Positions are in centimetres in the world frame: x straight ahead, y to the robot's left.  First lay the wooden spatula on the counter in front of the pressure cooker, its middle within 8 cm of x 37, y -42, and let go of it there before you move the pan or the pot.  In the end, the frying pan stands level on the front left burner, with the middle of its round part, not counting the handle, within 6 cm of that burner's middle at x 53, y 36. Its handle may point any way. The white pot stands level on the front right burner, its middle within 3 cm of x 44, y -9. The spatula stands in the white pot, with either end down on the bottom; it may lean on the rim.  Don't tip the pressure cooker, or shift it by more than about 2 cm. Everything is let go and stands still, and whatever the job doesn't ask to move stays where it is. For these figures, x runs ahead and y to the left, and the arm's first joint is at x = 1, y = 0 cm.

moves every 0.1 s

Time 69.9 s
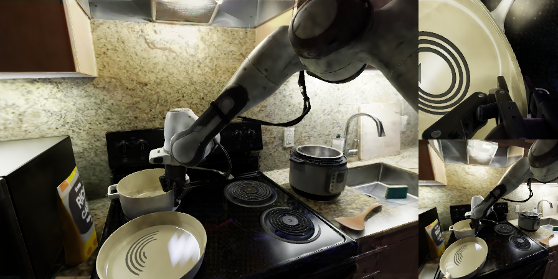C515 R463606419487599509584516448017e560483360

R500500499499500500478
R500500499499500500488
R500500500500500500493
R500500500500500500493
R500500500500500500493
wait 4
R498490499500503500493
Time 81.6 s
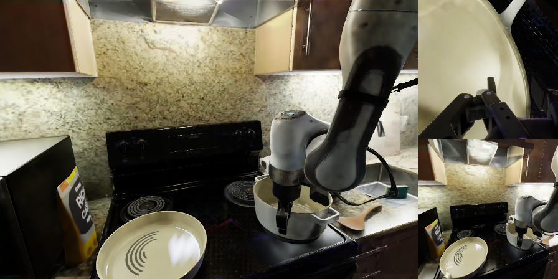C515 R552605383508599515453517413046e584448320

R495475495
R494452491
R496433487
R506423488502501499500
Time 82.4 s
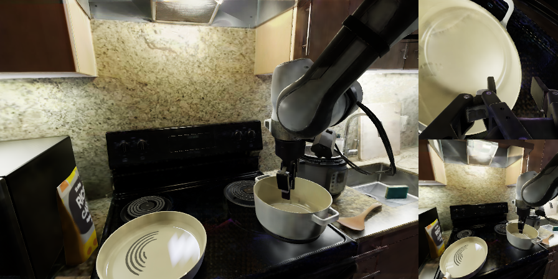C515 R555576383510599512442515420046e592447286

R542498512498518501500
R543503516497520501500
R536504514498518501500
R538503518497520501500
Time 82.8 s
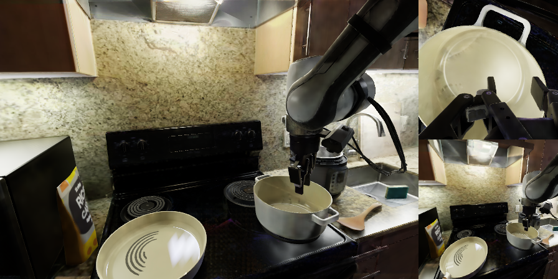C515 R566575386511599508429514431046e592447286

R539502521497522501500
R533502520497519501500
R536503523497520501500
R539504524497522501500
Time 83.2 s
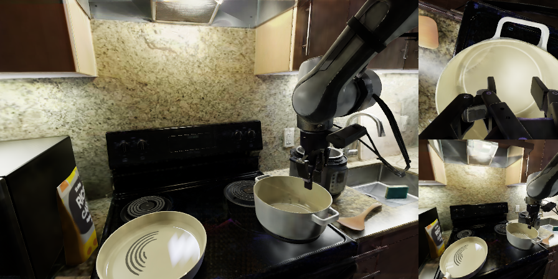C515 R576575390510599505417511445046e592446289

R533504521497519500500
R537504523496520501500
R540504524496522501500
R535504521497519501500
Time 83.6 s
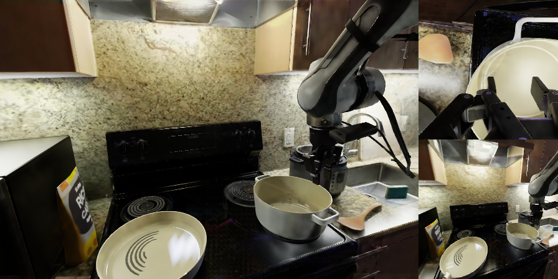C515 R585574395509600501408509462046e591446294

R539504523497520501500
R541505524497522501500
R535505521497519501500
R538505523497520501500
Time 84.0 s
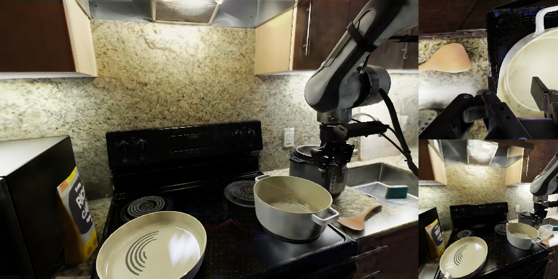C515 R595574400507600498402507480046e592445300

R541505524496522502500
R535505520497519502500
R539506522497521502505
R541506524497523502505
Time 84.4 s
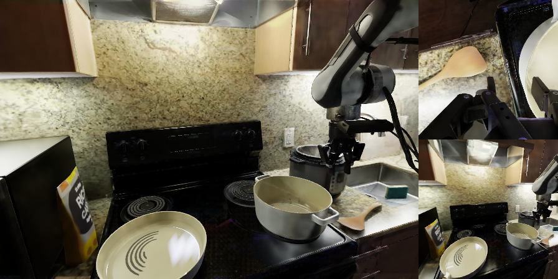C515 R605574405505600495400505498049e593446306

R535506520497519502500
R539508522497520502500
R542511523497522502500
R537511520497519502500
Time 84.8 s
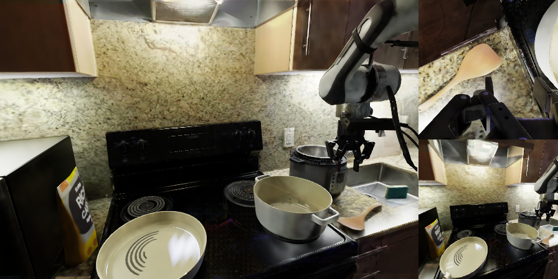C515 R614574410502600494401503517051e595446313

R540515522497520502500
R542518523496522502500
R538518521496520502500
R541522522496520502500
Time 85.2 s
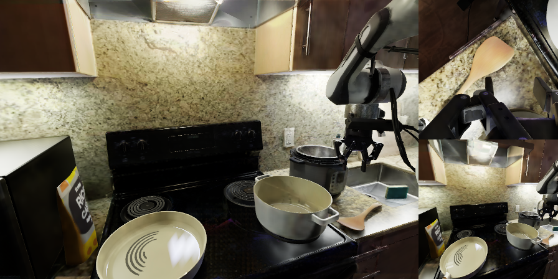C515 R623576415498600492406501535051e598448321

R543526522496521502500
R540526520496520502500
R541531520495520503500
R542535521495520503500
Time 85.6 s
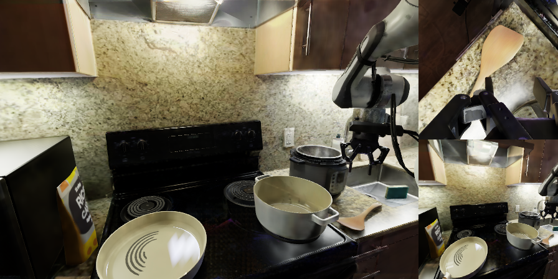C515 R632581420494599491414499551051e601452331

R542537521495520503500
R543541521495519503500
R543544520494519503500
R543546520494519503500
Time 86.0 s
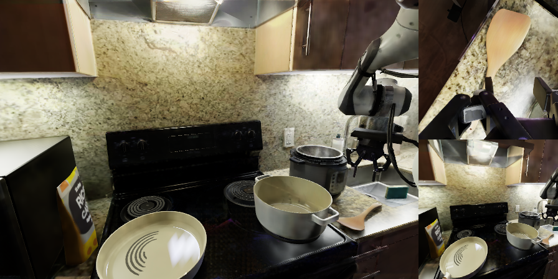C515 R641590425488599489424498565051e606458342

R536538516495515502500
R536538516495515502500
R535537515496515502500
R535536514496515502500
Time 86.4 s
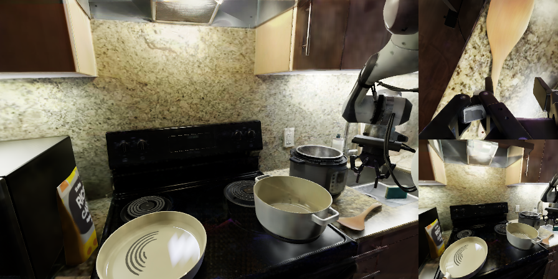C515 R648599429484598487433499574051e610465351

R534534512496514502500
R529529509497511502500
R526525508497510502500
R523522506497509501500
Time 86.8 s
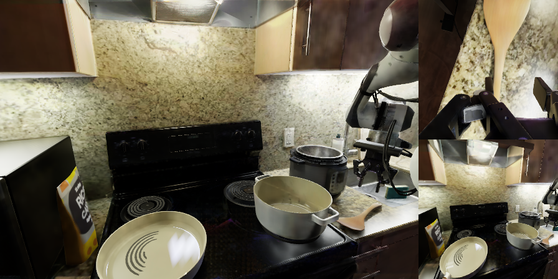C515 R653605432481597487440499580051e614472357

R522520505497508501500
R521519503498507501500
R520519502498507501500
R520518501498507501500
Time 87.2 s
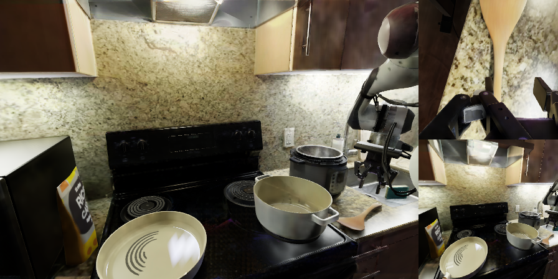C515 R656607434479597487444499583051e616475359

R520518501498507501500
R519518501498506501500
R517516499498505500500
R515514498498505500500
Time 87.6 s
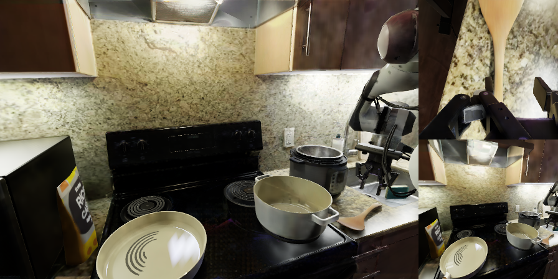C515 R657609435478597487446499584051e617477360

R514512497498504500500
R513510497498504500500
R513510497499503500500
R513510496499503500500
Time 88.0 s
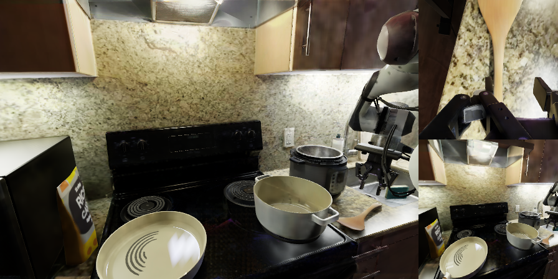C515 R657609435478597487447499585051e617477361

R513511496499503500500
R513511496499503500500
R513511496499503500500
R513511496499503500500
R513511496499503500500
R512510496499503500500
R509507498
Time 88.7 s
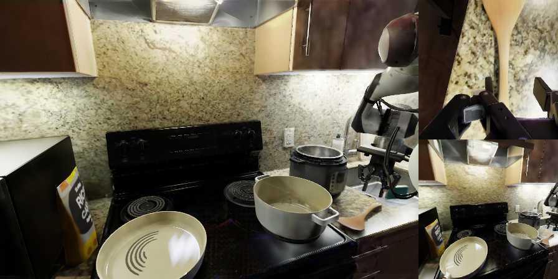C515 R660611434477597487448499586051e619479361

R504504500
R501501502
R499499502
R499499502
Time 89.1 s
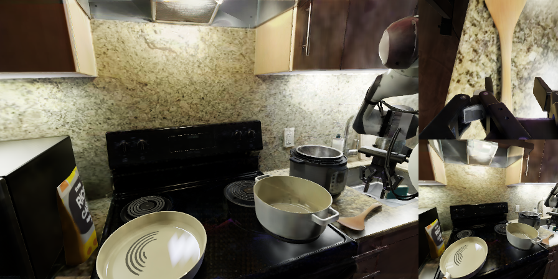C515 R661612434477597487449500586051e620480362

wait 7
R497510499
R496520498
R494532497
R494538497
R496538499
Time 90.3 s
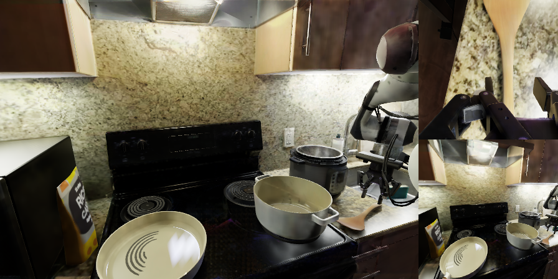C515 R658619433476596485450500586051e620483364

R498533500
R499526501502499498495
R500519502502499498495
R501515502503499498500
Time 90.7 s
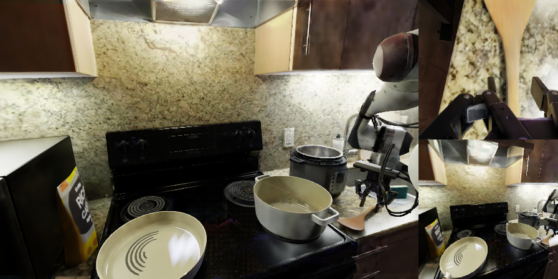C515 R657627432476596485450501587045e621487366

R501513503503499498500
R502509503503499498500
R502509502503499498495
R502510502503498498495
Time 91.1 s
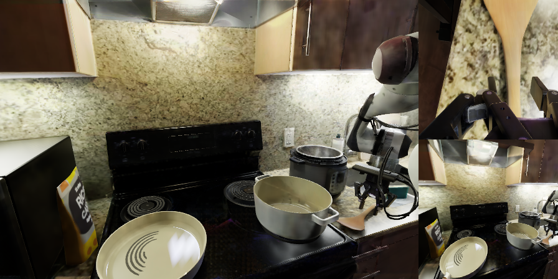C515 R656629432476596485450501587043e621488367

R501510502503498498500
R501510502503498498500
R502508502503498498500
R502506502503498498500
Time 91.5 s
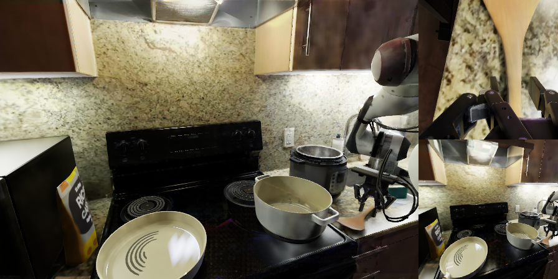C515 R656631431476596485450501587040e621489367

R503504502503498498500
R503503502503498498500
R503502502503498498500
R503502502502498498500
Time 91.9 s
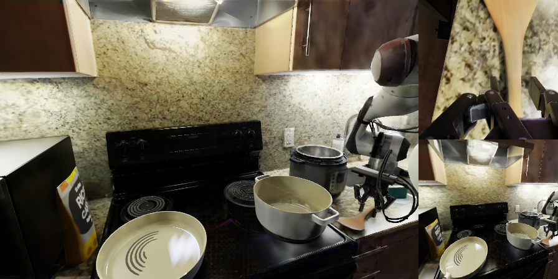C515 R656632432477596485450501587040e621489367

R502502501
R501502500
R502502500
R502502500
R503502500
R503502500
R503502500
R503501500
R503501500
R502501500
R502501499
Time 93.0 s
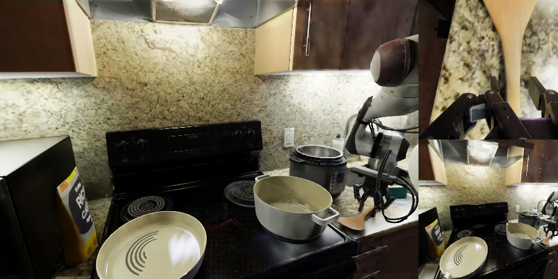C515 R656632432477596486450501587040e621489368

R502501499
R502501499
R502501498
R502501498501499500460
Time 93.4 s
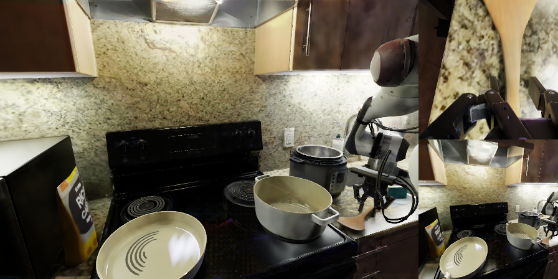C515 R656632432477596486450501586039e621489368

R501501498501499500460
R501500498501499500462
R501500498501499500473
R501500498501499500483
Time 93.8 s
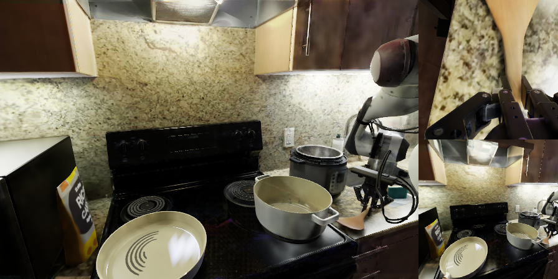C515 R656632432477596486449501586016e621489368

R501500498501500500484
R502500498501500500484
R501500498501500499484
R501500498
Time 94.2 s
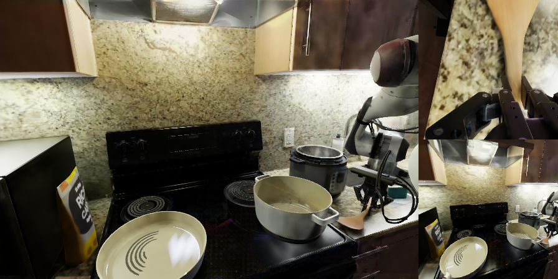C515 R656632433477596487449500586016e621489368

R501500497
R501500497
R501500497
R501485497
R501470497
R502447497501499498490
R501426496501499497490
